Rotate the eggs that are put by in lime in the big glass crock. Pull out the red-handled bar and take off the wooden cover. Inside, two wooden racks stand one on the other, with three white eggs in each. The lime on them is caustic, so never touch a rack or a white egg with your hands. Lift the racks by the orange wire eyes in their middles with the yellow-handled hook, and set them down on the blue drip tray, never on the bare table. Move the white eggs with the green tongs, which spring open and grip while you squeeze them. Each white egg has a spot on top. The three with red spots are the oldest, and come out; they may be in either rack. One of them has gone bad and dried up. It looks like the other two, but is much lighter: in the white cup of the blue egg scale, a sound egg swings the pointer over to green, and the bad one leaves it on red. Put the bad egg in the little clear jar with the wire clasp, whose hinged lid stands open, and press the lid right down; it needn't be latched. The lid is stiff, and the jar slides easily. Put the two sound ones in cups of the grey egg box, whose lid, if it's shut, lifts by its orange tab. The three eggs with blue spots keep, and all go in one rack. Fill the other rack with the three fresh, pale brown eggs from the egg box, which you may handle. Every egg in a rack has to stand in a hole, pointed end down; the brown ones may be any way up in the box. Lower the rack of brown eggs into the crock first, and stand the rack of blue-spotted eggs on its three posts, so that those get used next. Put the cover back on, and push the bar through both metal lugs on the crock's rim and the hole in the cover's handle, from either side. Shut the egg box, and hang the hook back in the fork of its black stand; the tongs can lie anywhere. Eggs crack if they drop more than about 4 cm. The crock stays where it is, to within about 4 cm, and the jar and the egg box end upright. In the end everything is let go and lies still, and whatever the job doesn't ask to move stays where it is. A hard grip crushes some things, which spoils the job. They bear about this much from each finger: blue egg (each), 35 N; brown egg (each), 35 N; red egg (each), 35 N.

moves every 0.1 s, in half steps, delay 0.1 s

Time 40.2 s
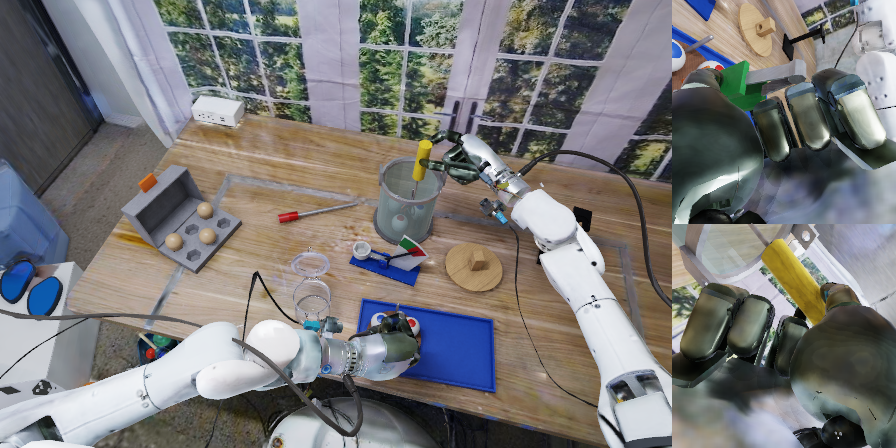C554 R547660411408533522475497403022e598641275 L529693328531551580594495466031e400649271

R487496519 L501470504
R488496521 L501466506
R487496519 L501476508
R489498516 L501488508
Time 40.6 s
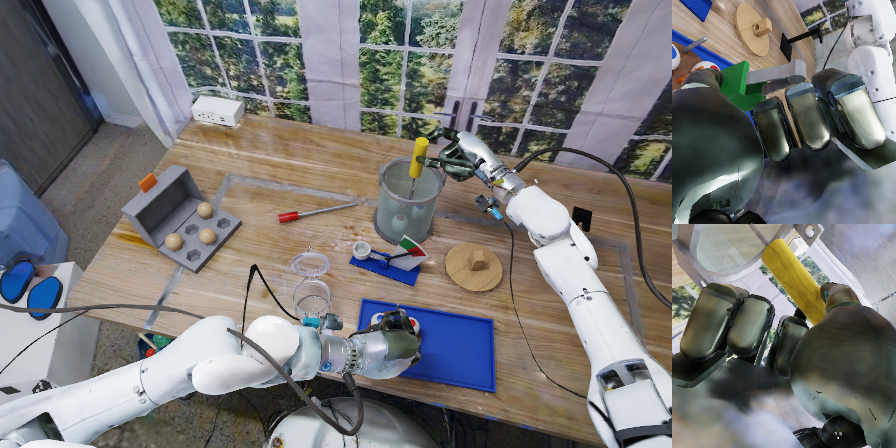C554 R546661414408533522475497403022e595640279 L529689328531552580594496466031e400649272

R492496510 L501494506
R494496503 L501494506
L499494506
L499496504
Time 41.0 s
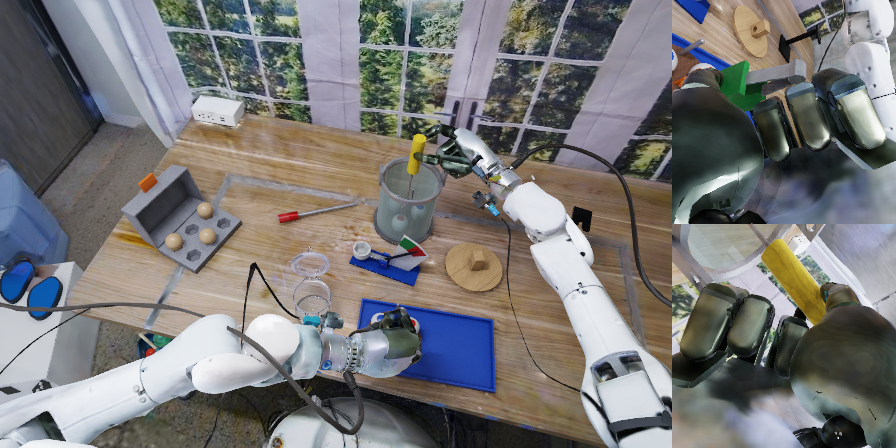C554 R545660416408533522475497403022e593639281 L529688328531551580594496466031e400649272

L499496504
L501496504
L499496504
L499496504
L499496504
L501496504
L501498504
L500498502
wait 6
R500492500 L500482502
R502484500 L500464502
R504476499 L501422506
R508474500 L500390508
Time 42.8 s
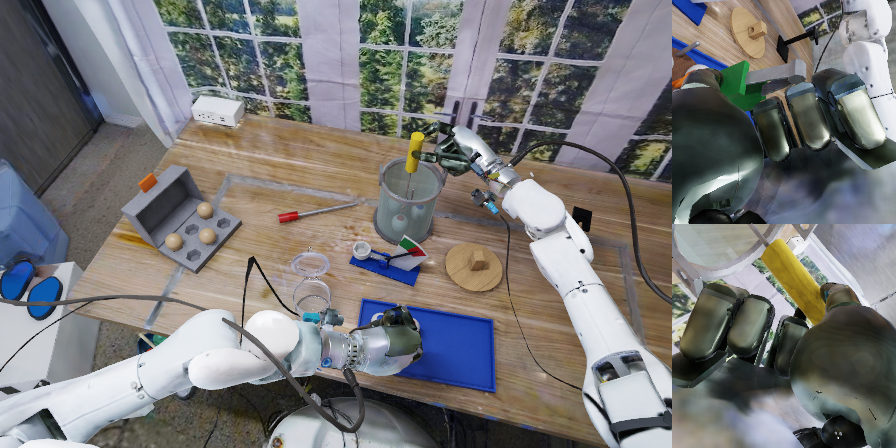C554 R544659416408533522476497403022e594639281 L529685328531552580594496466031e400649273

R506450501 L492402554506498497490
R504428501 L482434599508496499490
R504408501 L468474632504494501490
R504406499 L470488640e494456554
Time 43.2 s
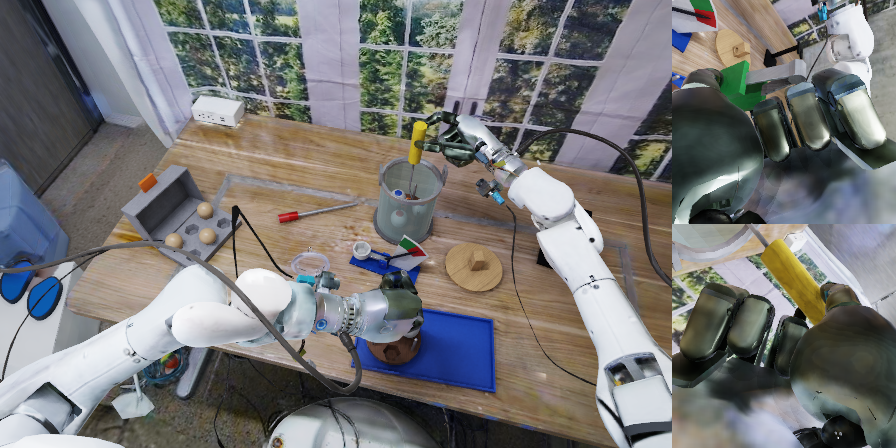C554 R544650416408534521476495403022e597638279 L527668338531551580594495466031e403646283

R504406501 L463498648e496456554
R504404501 L463500648500494502490
R504404501 L464500643500494500490
R506404501 L468498642
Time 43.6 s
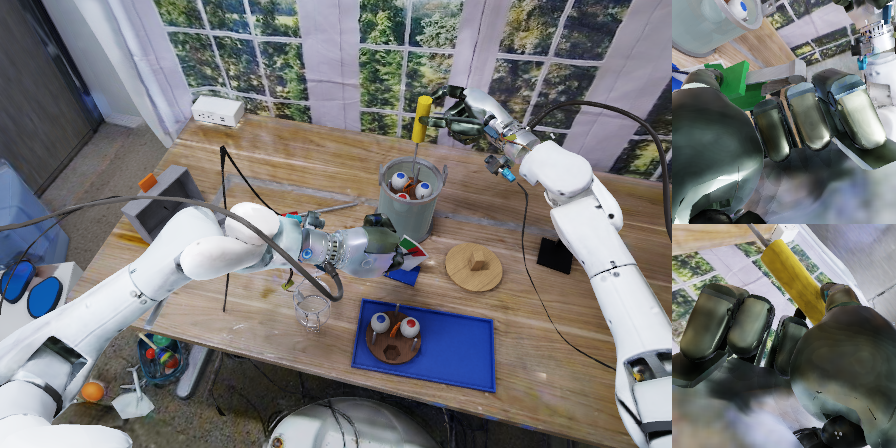C554 R544634416408534521476495403022e601634279 L521668366530550581595496468031e404639293

R506404501 L473512623498496500490
R504404501 L476524606
R504398501504498501490 L487538558e512490520
R506392499504496501490 L494544520e503498504
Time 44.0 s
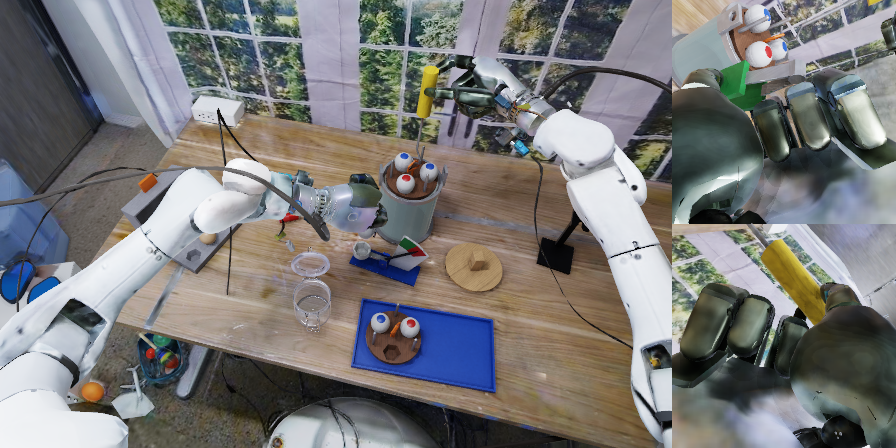C554 R544618416408534521476495403022e604629280 L516670389529550582595495470031e408636300

R516418464506494499490 L498532498
R525448428506494499490 L496516499
R533484406502494500490 L496506501
R533500398500492500490 L496504501
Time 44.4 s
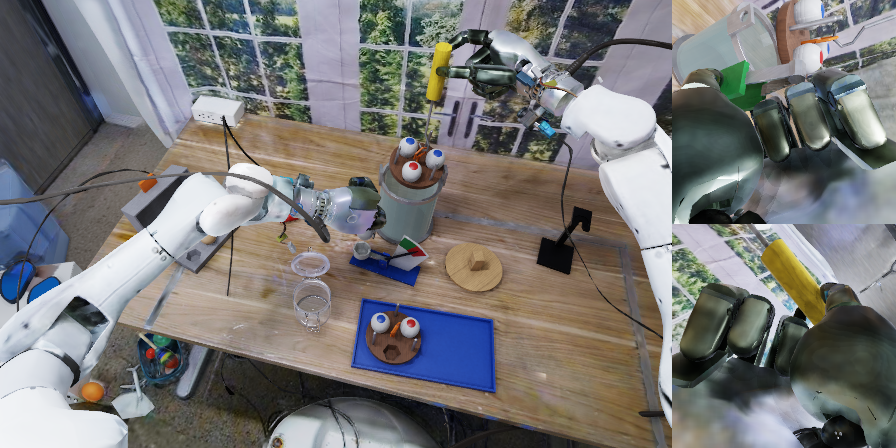C554 R545605409407533518481498402022e609626279 L517674390529550581595495470031e408636301

R533502396500492500490 L496504501
R535500396502494500490 L496504501
R533500396502494498490 L498502500
R533500394502494498490
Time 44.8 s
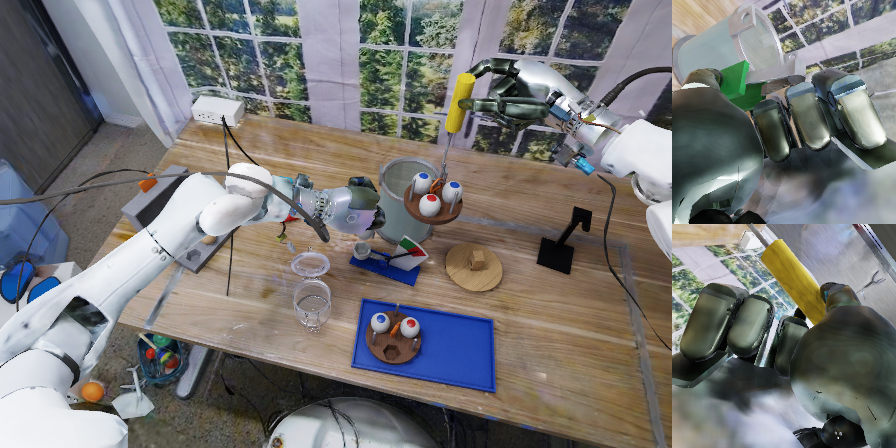C554 R551605385406533511488497401022e619628260 L516675390528551581595495470031e408636301

R533498394502494500490
R533502396502494498490
R531506396500494498490
R531504394500494498490
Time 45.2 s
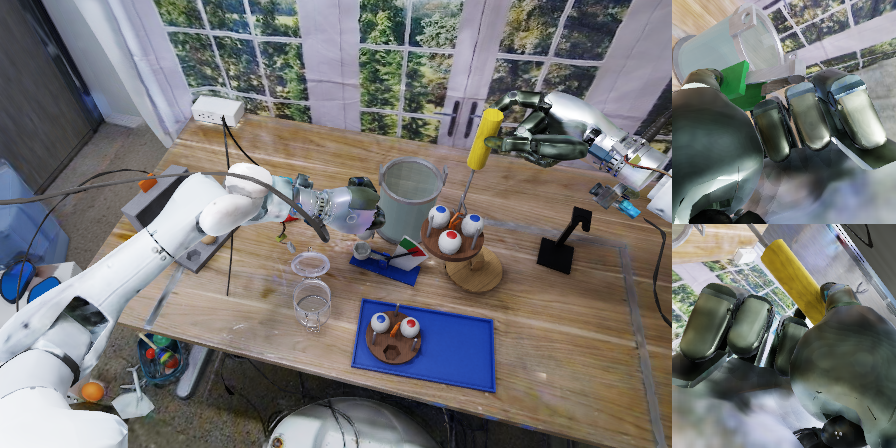C554 R556604366406533506493497400022e625627244 L516675390528551581595495470031e408636301

R531506396500494498490
R532506398502494500490
R528518411500494500490
R524528424500494502490
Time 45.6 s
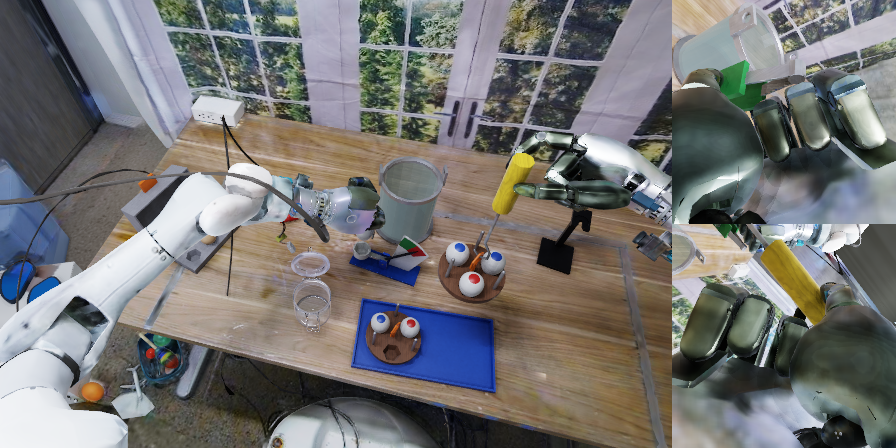C554 R561605345406534500499497400022e626627225 L516675390528551581595495470031e408636301

R520546443500494502490
R516560456500492502490
R512580475500492502490
R506592491500494502490
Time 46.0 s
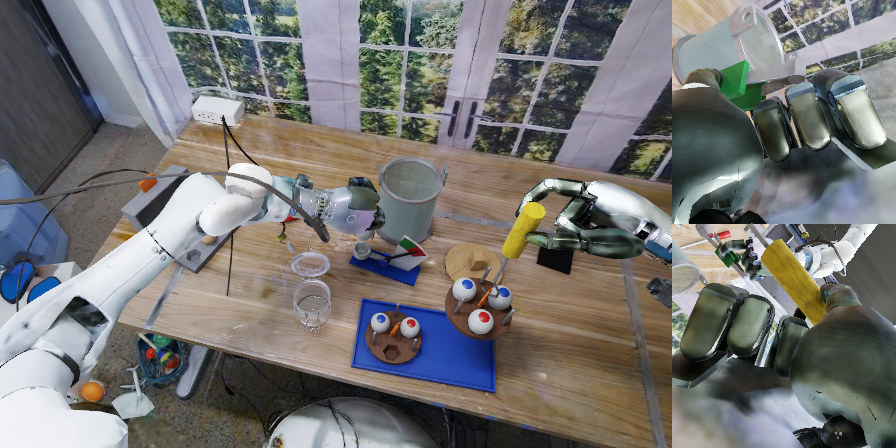C554 R565616332406534494505498400022e621634215 L516675390528551581595495470031e408636301

R501602496498492502490
R500604498499492504490
R501602504499494504490
R501598504498492502490
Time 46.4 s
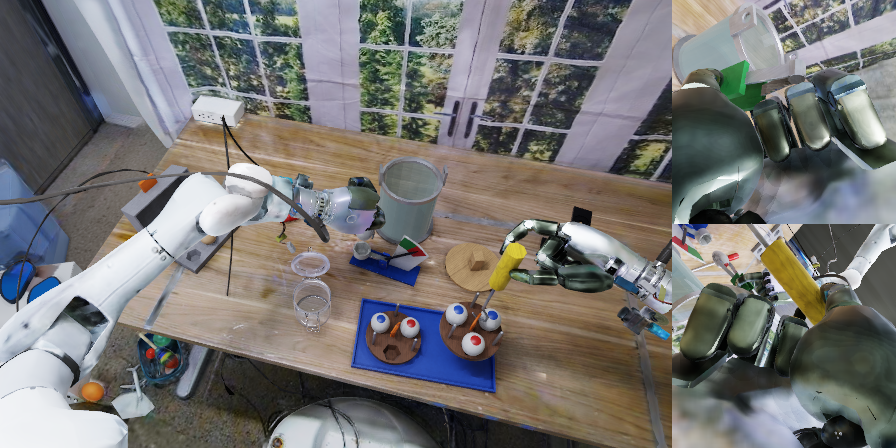C554 R565638330407534489511497401022e617640216 L516675390528551581595495470031e408636301

R503568504500494502490
R503540506
R501512504
hold
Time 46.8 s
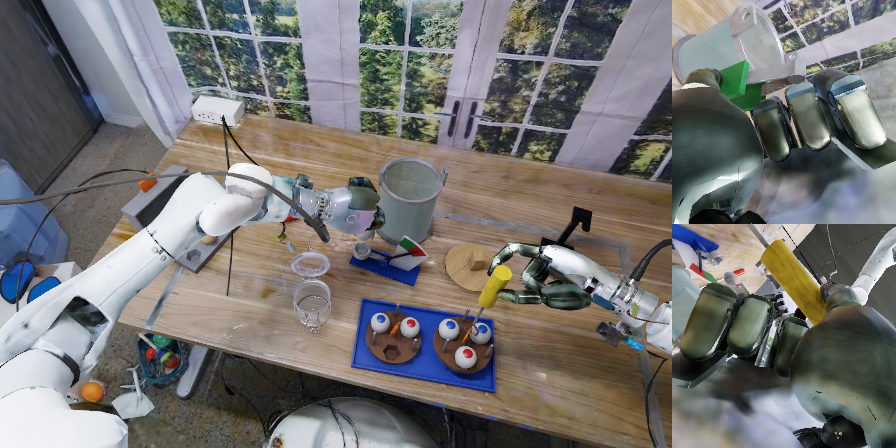C554 R565651331407534485514497401022e614645219 L516675390528551581595495470031e408636301

R502494502
R502494502
R500494502
R500494500
R500494500
R502496502
R502496502
R502496502
R500494500
R500494500
R502494500
R502496502
R502496502
R502494502
R502494502
R502494502
R502494502
R502494502
R502494502
R502496502
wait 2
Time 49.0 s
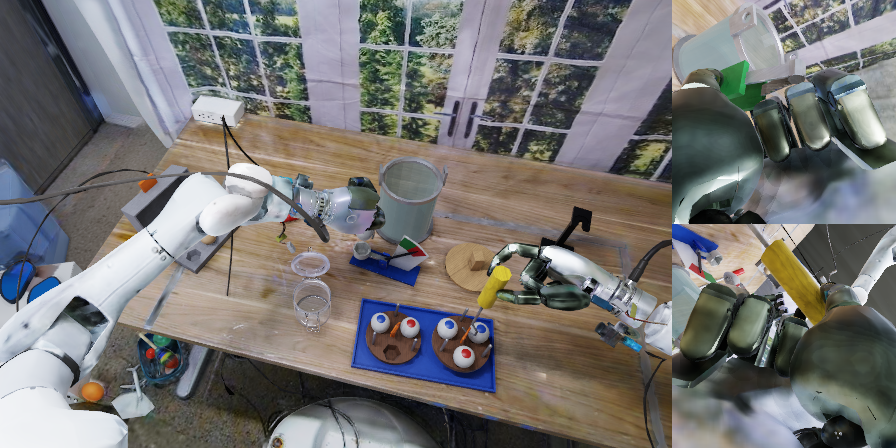C554 R565651331407533486514497401022e614645220 L516675390528551581595495470031e408636301

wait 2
R500504500500506500490 L500512500501498504490
R500510500500512500490 L502522500499498506490
R497530496498510502490 L507534497
R497544496498508502490 L508540500500502502490
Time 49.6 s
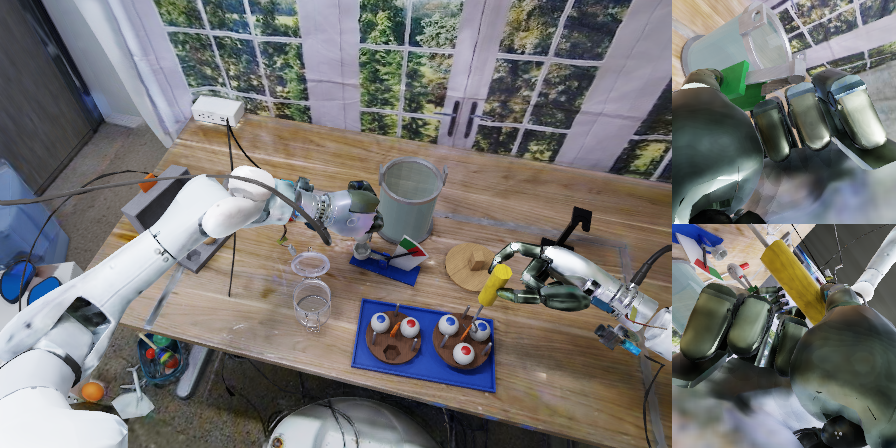C554 R565652331406533491509498400022e613646217 L516678390526552582596498471031e409636301

R498540498 L504542499
R497530496 L505540493
R500524498 L505528495
R498522500 L506522497
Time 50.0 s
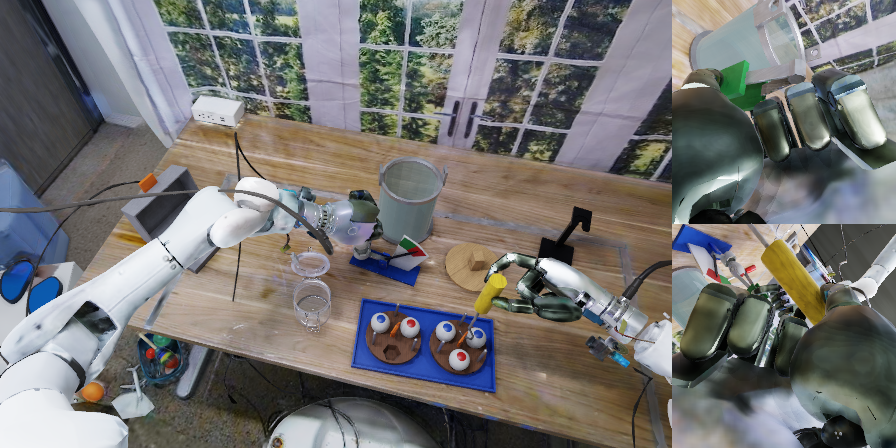C554 R566658331406533494506498400022e611648215 L516685391526552582596499471031e410638300

R503518493 L506510497500500500515
R506512487 L504504497500500500515
R509508484 L504500497500500500512
R513508481 L506498497
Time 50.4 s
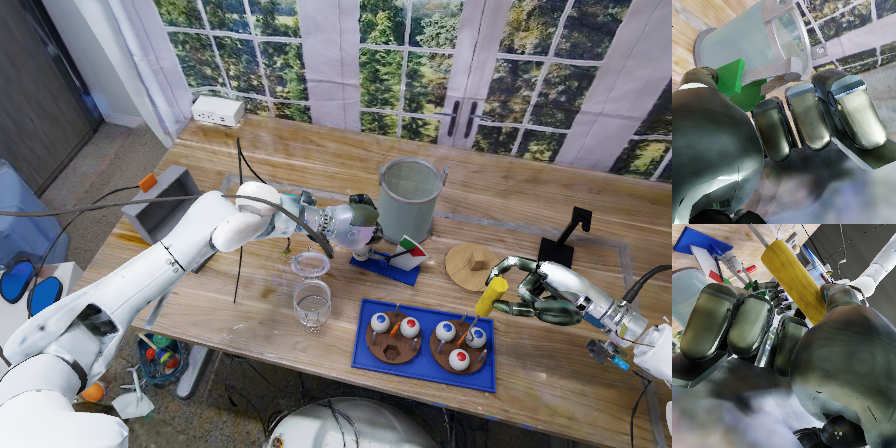C554 R567660330406532494506499400022e611648215 L516688390525552582596499471040e411639300

R513508481 L506498497
R511510484 L507496497
R506508489 L507496497
R503508493 L507496497
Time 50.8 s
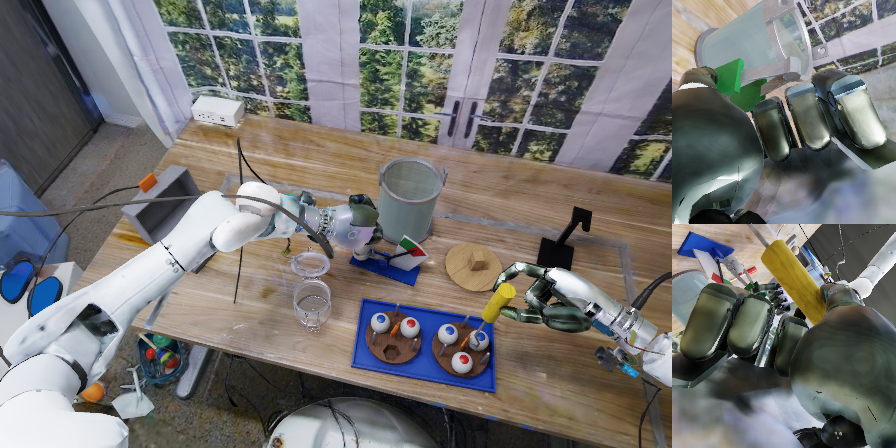C554 R569660328406532494506499400022e611648214 L515688390525552582596499471041e411639300

R499506496 L506496497
R499506496 L506498497
R499506496 L504498499
R499506496 L504498499
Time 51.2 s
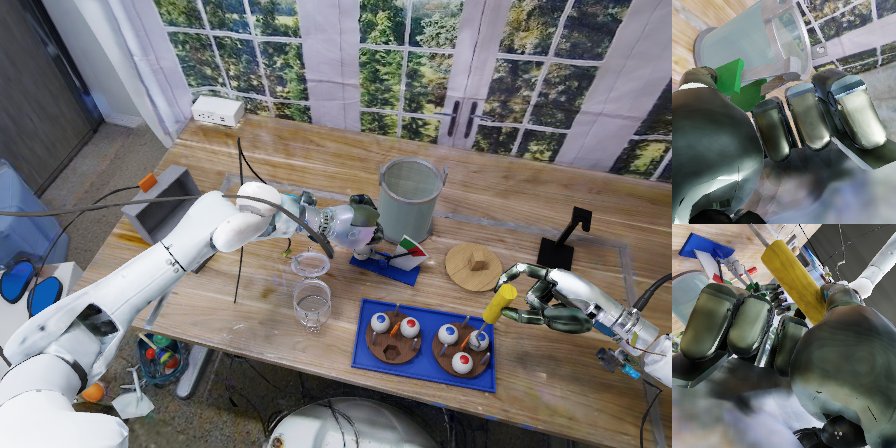C554 R569660328406532494506498400022e611647213 L516688390525552582596499471041e411639300

R499506496 L504498499
R499506496
R500506498
R498504498
hold
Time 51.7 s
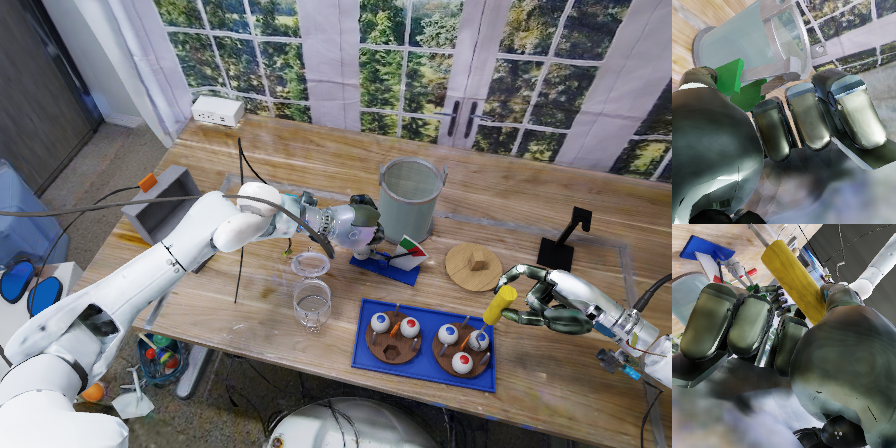C554 R569660327406532493506498400022e611647213 L516688390525552582596499471041e411639300

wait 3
R500488500 L500498498500500498500
R500472500 L498496498501500496500
R520450500502504500490 L495498497501500494500
R538438499502508498490 L493500497499500494500
R581458497500518498490 L493502497499500496460
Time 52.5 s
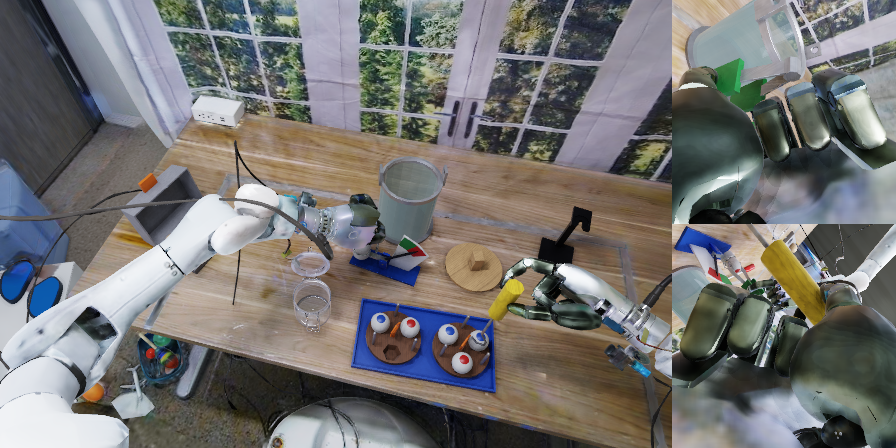C554 R571654327405532495505498400022e613645211 L517687390528551582595496470041e410640299

R615480494500524498490 L492502501500500500460
R633494495498528498490 L492502501498500502472
R634492497500528500490 L492502501498500502472
R628490496500528500490 L494492503500498500472
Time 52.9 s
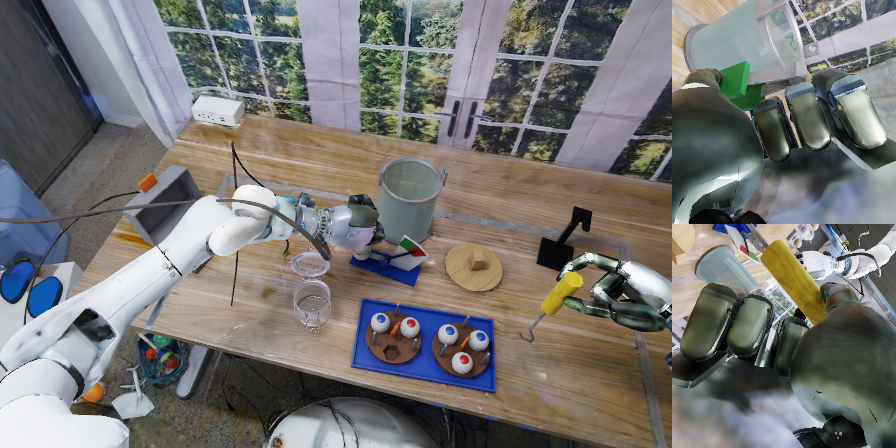C554 R590649327406533508491498400022e614641206 L517686389529551581595495470031e410640298

R619492496500526500490 L494484503
R587494496500520500490 L494474503
R557496497500512500490 L494470503
R526498499 L497468507
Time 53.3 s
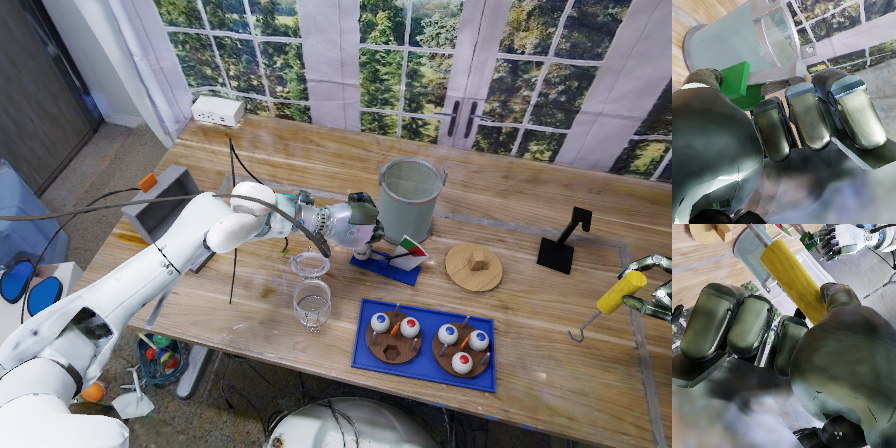C554 R613647326409533524474498404022e615639204 L516684389528551581595494470031e409639299

R510498500 L497472507
R502496500 L497482505
L494490503
L494496503
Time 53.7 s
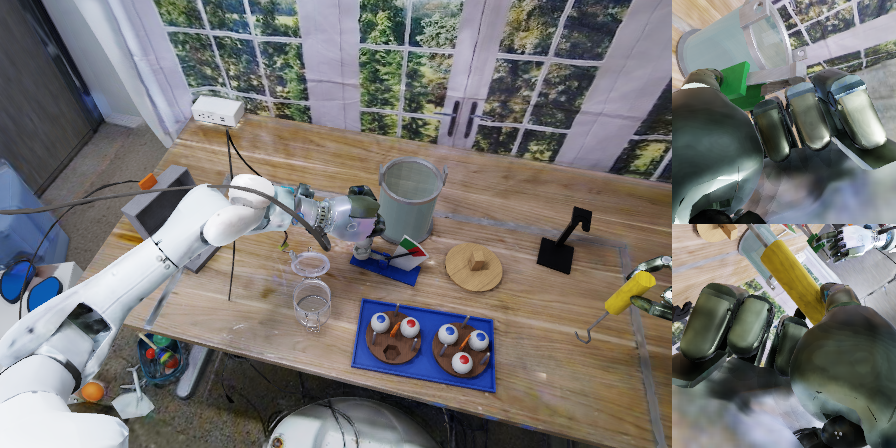C554 R615647326409533525472497404022e615639204 L517680389528551581595494470031e409638299

L496498503
L496500503
L496500503
L496500503
L496500503
L496498503
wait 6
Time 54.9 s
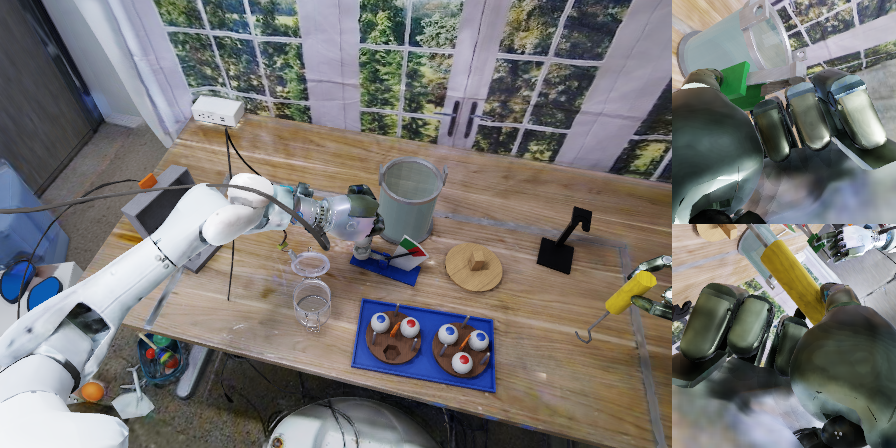C554 R615647326409533525472498404022e615639204 L516679389528551582595495471031e408638299

hold
L500484500
L500468500
L510438480502498500490
L520420457502494500490
L534414422502492500490
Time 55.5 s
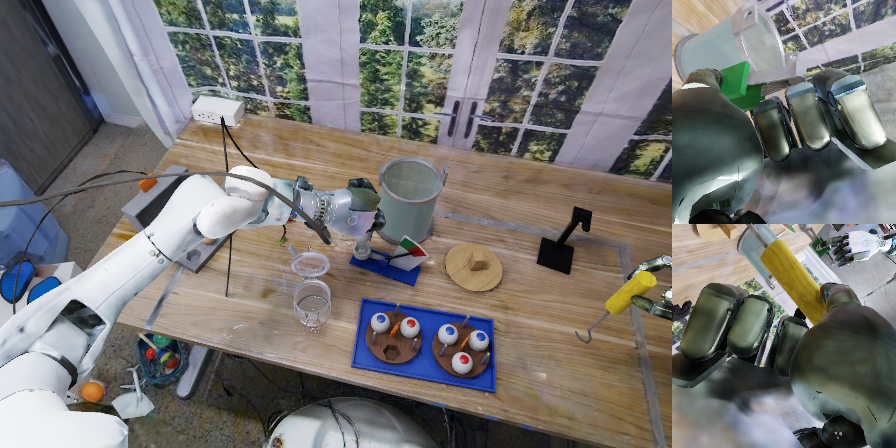C554 R615647326409533525472498404022e615639204 L516672387525552582596495473031e408637300

L538424399502488500490
L523440386502488498490
L497454387502488498490
L454480399502486500490e449506434
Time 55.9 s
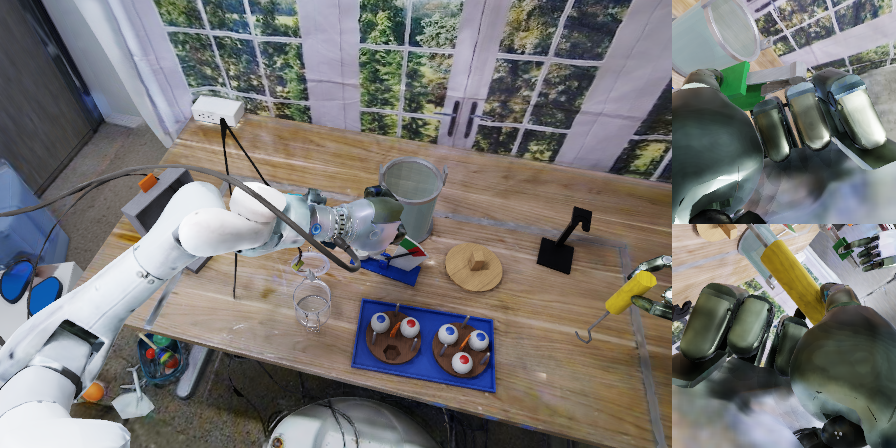C554 R615647326409533525472498404022e615639204 L521659370518551584598495481031e408640297

L431498405502486500490e420488411
L407534438502484502490
L403554461500486500490
L397574483496484501490
